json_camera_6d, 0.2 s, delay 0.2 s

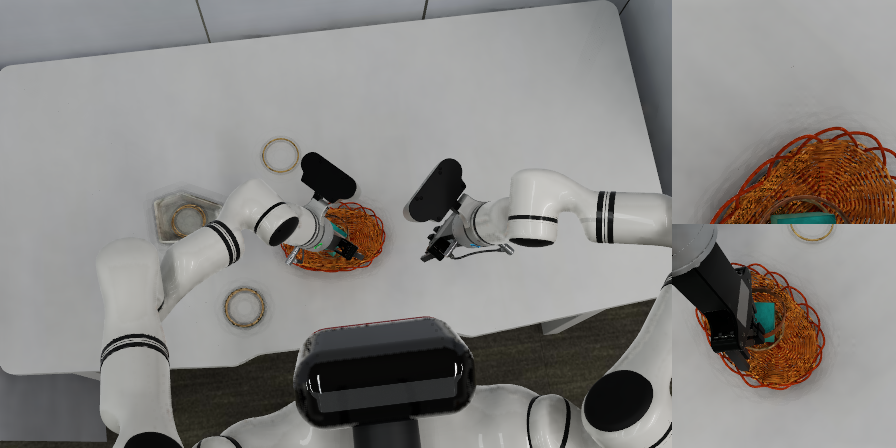R 159 18 1243, -22 9 97, 60 -78 21, 8. L 12 32 1346, 31 13 94, 77 54 -33, 3. Camera 1366, 0 -27 -96
{"right": {"position": [0.159, 0.018, 1.243], "rotation": [-0.772, -0.625, -0.115, 0.598, -0.775, 0.205], "gripper": 0.008}, "left": {"position": [0.012, 0.032, 1.346], "rotation": [0.552, -0.832, -0.062, 0.775, 0.539, -0.331], "gripper": 0.003}}

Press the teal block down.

{"right": {"position": [0.159, 0.018, 1.243], "rotation": [-0.772, -0.625, -0.115, 0.597, -0.775, 0.205], "gripper": 0.007}, "left": {"position": [0.013, 0.036, 1.349], "rotation": [0.552, -0.832, -0.060, 0.775, 0.539, -0.330], "gripper": 0.000}}
